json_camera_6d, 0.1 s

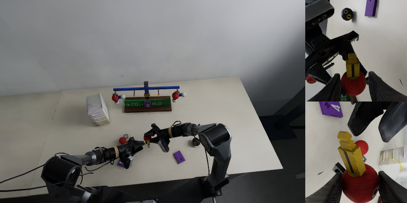R -24 207 923, -88 28 39, -44 -77 -46, 45. L -61 239 873, 86 -9 51, -26 77 58, 35. Camera 983, -3 -56 -83
{"right": {"position": [-0.024, 0.207, 0.923], "rotation": [-0.173, 0.573, -0.801, -0.444, -0.771, -0.456], "gripper": 0.045}, "left": {"position": [-0.061, 0.239, 0.873], "rotation": [0.446, 0.631, -0.635, -0.260, 0.770, 0.582], "gripper": 0.035}}

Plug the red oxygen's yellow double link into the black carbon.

{"right": {"position": [-0.024, 0.207, 0.923], "rotation": [-0.172, 0.572, -0.802, -0.443, -0.772, -0.456], "gripper": 0.000}, "left": {"position": [-0.049, 0.233, 0.884], "rotation": [0.461, 0.635, -0.620, -0.249, 0.763, 0.596], "gripper": 0.034}}
